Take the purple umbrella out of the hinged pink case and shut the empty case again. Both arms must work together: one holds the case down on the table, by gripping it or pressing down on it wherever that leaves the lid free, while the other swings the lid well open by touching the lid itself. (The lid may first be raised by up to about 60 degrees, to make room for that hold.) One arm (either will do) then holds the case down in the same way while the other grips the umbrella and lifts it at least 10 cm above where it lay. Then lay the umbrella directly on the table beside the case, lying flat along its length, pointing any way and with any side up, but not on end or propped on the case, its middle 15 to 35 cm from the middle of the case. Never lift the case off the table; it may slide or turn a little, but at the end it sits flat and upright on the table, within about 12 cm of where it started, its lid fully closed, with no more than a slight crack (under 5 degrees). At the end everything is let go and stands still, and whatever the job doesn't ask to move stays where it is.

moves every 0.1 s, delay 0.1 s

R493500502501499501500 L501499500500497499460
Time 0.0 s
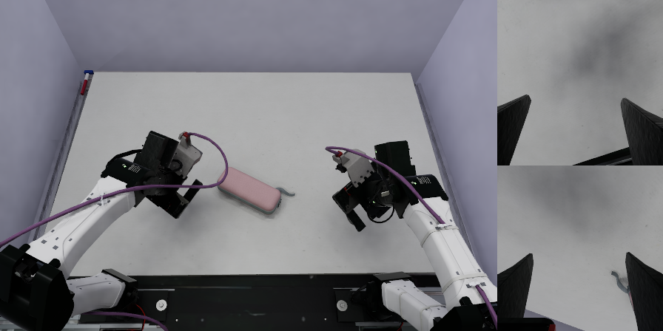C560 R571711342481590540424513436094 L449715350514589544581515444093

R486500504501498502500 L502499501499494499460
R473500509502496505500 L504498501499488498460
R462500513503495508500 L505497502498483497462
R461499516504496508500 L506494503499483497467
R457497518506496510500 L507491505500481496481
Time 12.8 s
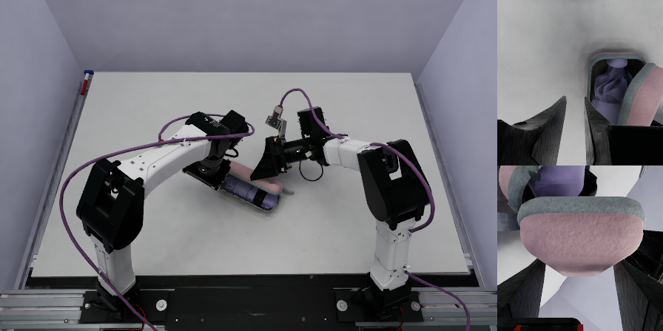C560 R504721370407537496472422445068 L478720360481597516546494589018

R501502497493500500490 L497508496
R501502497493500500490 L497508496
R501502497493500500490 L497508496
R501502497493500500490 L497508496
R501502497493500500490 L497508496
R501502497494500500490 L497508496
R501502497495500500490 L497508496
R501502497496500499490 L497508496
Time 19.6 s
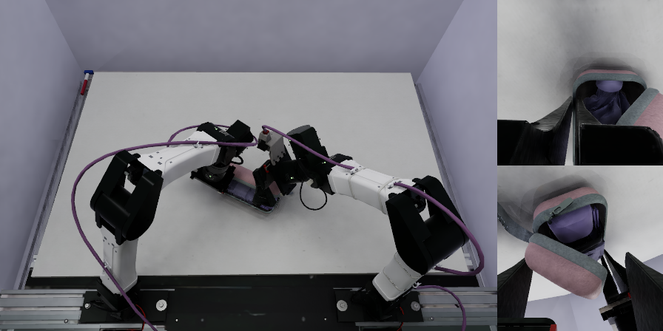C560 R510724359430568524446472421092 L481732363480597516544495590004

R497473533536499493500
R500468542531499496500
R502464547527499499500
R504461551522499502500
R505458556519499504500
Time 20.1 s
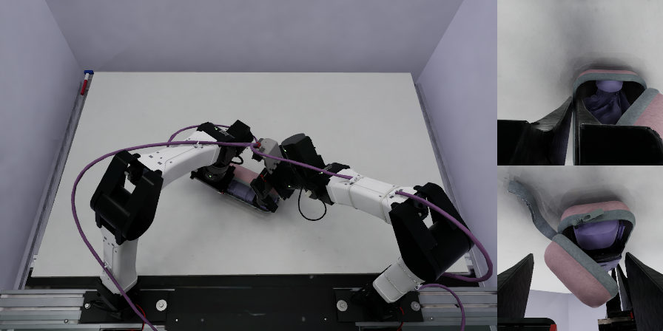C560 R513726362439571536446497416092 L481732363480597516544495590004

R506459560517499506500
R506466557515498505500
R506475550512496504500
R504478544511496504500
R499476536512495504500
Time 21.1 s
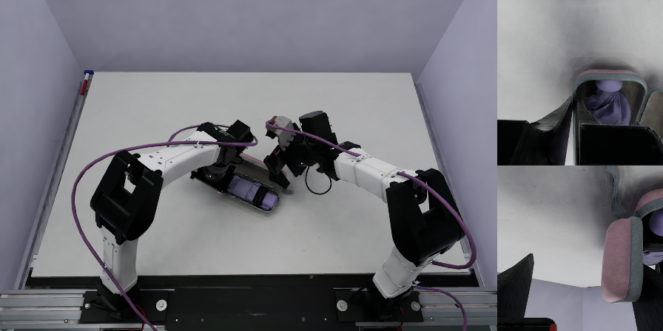C560 R521723378440569540445500417092 L481732363480597516544495590004

R477429500515497508500
R475428496516498511500
R473443488516499514500
R474459484514500516500
R476473483513501515500
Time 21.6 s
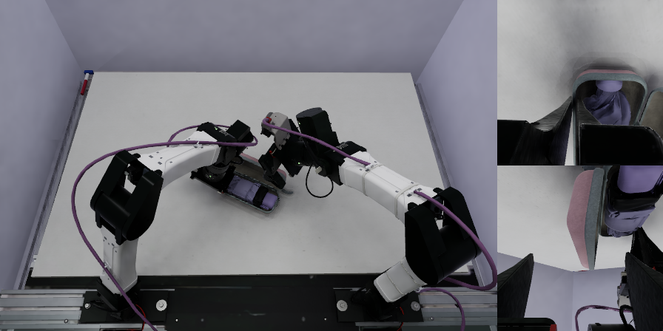C560 R515710370435564540448501414092 L481732363480597516544495590004

R477475491513501515500
R477469501515502515500
R478465506516502515500
R478468505514501514500
R479469504513500513500
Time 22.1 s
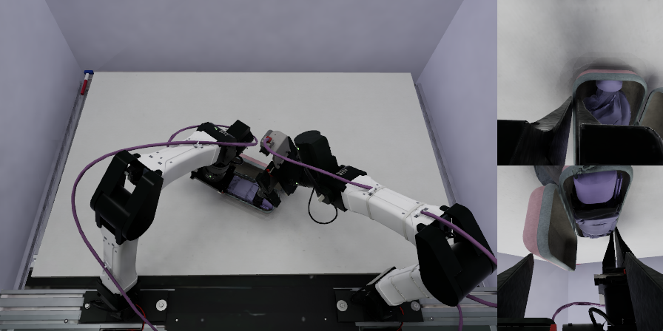C560 R512712361431558543447500415093 L481732363480597516544495590004

R480472503511499512500
R482472504510499510500
R483475503509498509500
R483477502509498509500
R484479501509499509500
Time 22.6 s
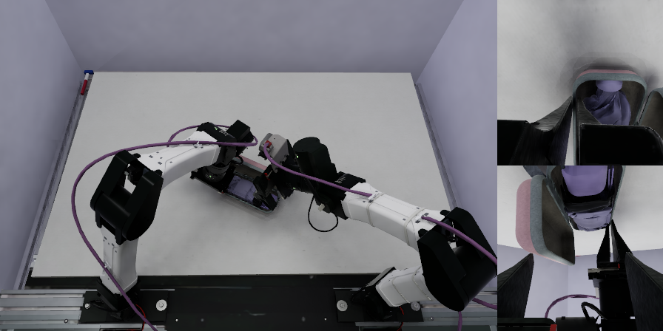C560 R509712360429553546446500416093 L481732363480597516544495590004

R485479501508498508500
R485479502507498507500
R486479504506498507500
R487479504506498507500
R488479504506498507500
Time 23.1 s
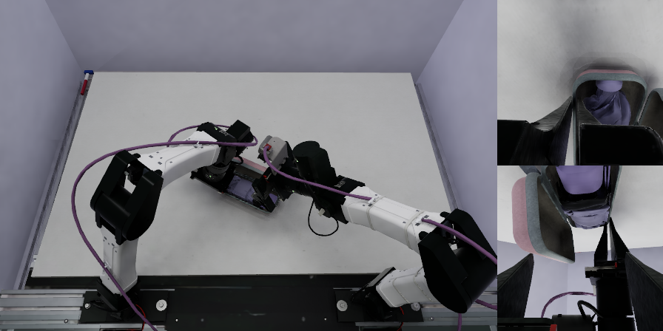C560 R509711359428551547446501416093 L481732363480597516544495590004

R488479504506498507500
R488479505506498506500
R488480504506498506500
R488480504506498506500
R488480505506498506500
R488480504506498506500
R488480504506498506500
R488479505506498506500
R488479505506498506500
R488480505506498506500
R488479505506498506500
R488479505506498506500
R488480505506498506500
R488480505506498506500
R488479505506498506500
R488479505506498506500
R488480505506498506500
R488480505506498506500
R488480505506498506500
R488480505506498506500
R488476505507497507500
R489472505508497507500
R491465507510496508500
R493459508512496509500
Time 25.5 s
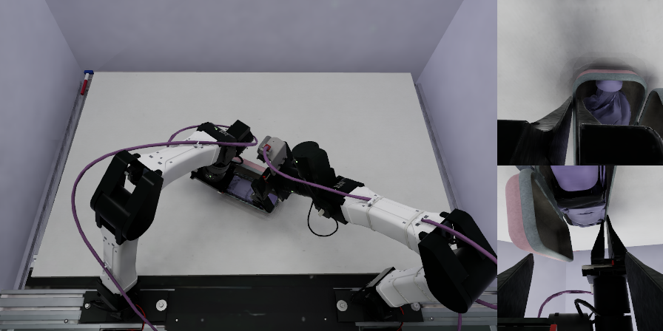C560 R507711359427551546447500415093 L481732363480597516544495590004

R490458503512496509500
R489460499512497508500
R484469491510498506500
R482480485508499504500
R485495488505501501500
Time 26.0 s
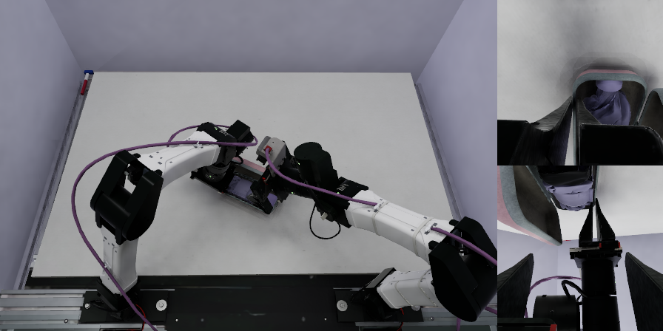C560 R504705354422545543452501412093 L481732363480597516544495590004

R491507495502503499500
R497515507500505498500
R499521514498505497500
R502519520499504497500
R505512526500503498500
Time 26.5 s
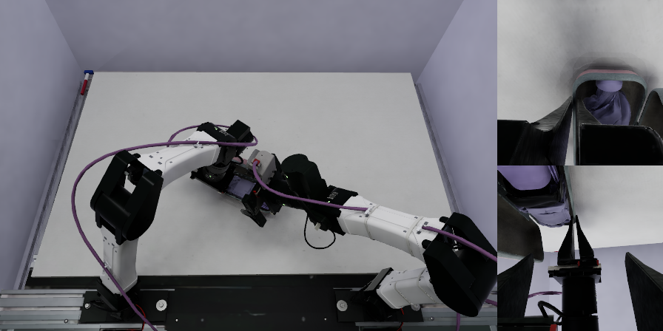C560 R501713349425552540453499412093 L481732363480597516544495590004

R507499531503502501500
R508490535505502503500
R504484533507500504500
R498479527509499504500
R496478525509498504500
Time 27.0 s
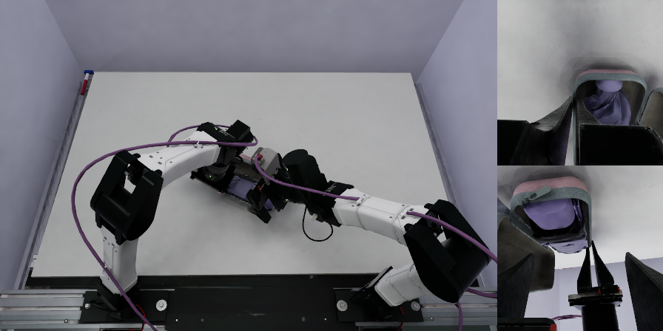C560 R506720354428558539449495414093 L481732363480597516544495590004

R496478525509498504500
R498479527509499504500
R498480525509500503500
R496481520509499503500
R494480516509499503500
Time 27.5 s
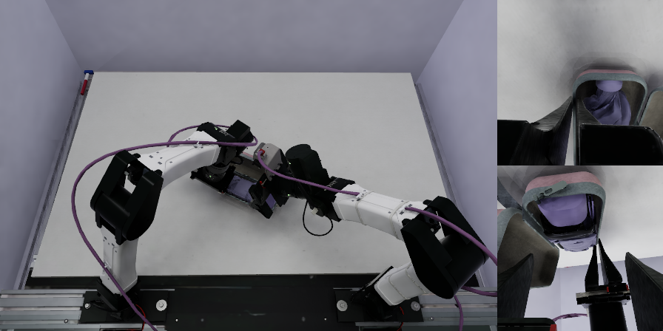C560 R507720357428557539450495414093 L481732363480597516543495590004

R492480513509499503500
R492481512508499503500
R492481512508499503500
R493481513508500503500
R493481513508500503500
R493481513508500503500
R494481514508500503500
R494481514508500503500
R494481514508500503500
R494481514508500503500
R494482513508500503500
R495484512508500503500
R497489508506500502500
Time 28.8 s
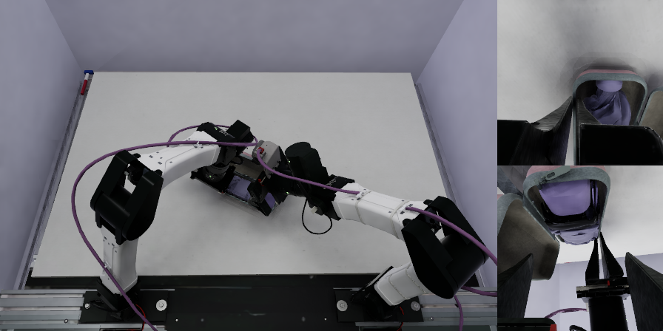C560 R505717358427555540450497413093 L481732363480597516543495590004

R499494505504501501500
R500495504
R500495504
R500496503
R500496502
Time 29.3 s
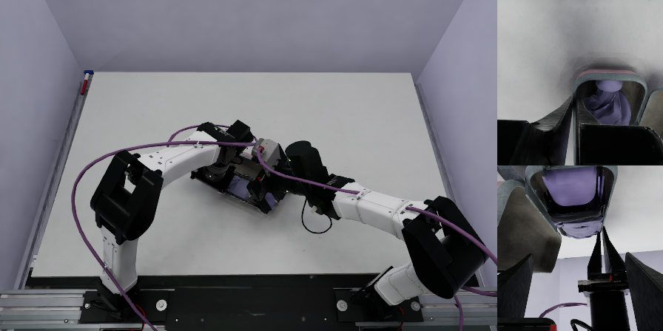C560 R505716359426553542450499413093 L481732363480597516543495590004

R500496502
R500496502
R500496502
R500496502
R500496502
R500496502
R500496502
R500497501
R500497501
R500498500
hold
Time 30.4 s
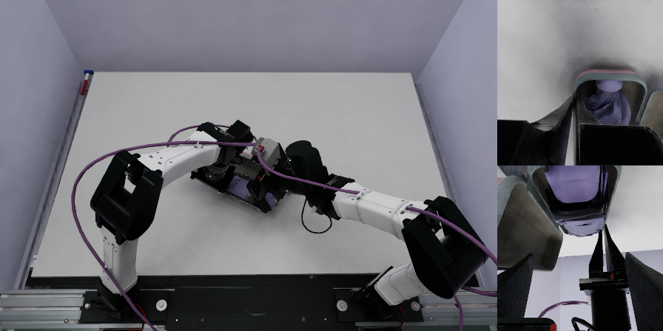C560 R505716360426552542450499413093 L481732363480597516543495590004

R500501500500500500464
R501504500499500499464
R501512499497500497473
R502520499495500496500
R502527499493500495500
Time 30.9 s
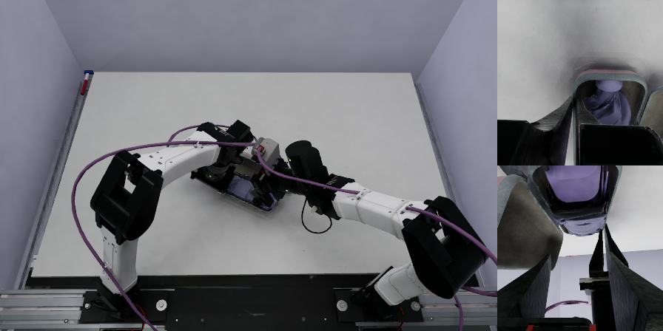C560 R505716360426552542450499413057 L481732363480597516543495590004

R503531498493500494500
R503524499494500495500
R503520499495500496500
R503517499496500496500
R502518498496500496500
